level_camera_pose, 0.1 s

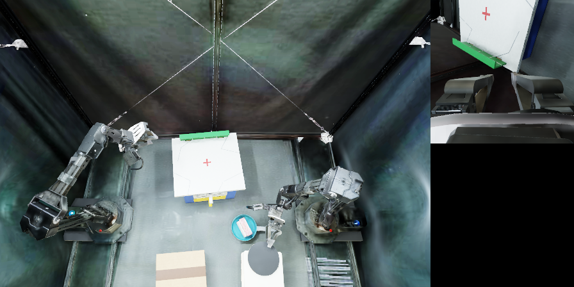R 236 1121 111, -41 20 -89, -9 -98 -18, 37. L -228 931 478, 62 76 20, -72 65 -24, 23. Camera 1238, 2 90 45, 100 -2 0
R559780278459520411491402482037 L443733369562576520428565476023

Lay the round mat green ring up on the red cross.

R558781277459520411490402482035 L443733369562576520428565476024
